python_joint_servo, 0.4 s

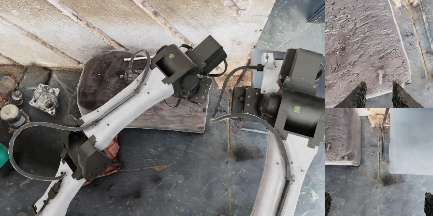R joints -13 76 98 -84 -7 -11, 271 -270 318, 48 2 -88, -1 -100 -2, 94. L joints -48 131 140 -80 -7 -29, 357 -129 197, 31 -16 -94, -32 -95 5, 28. Camera -55 -81 963, 42 3 -91, 7 -100 0
right.servo_j([-0.229, 1.322, 1.710, -1.466, -0.122, -0.194])
right.gripper.move(0.094)
left.servo_j([-0.832, 2.285, 2.443, -1.390, -0.115, -0.502])
left.gripper.move(0.028)

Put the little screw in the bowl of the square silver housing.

left.servo_j([-0.834, 2.306, 2.489, -1.464, -0.105, -0.520])
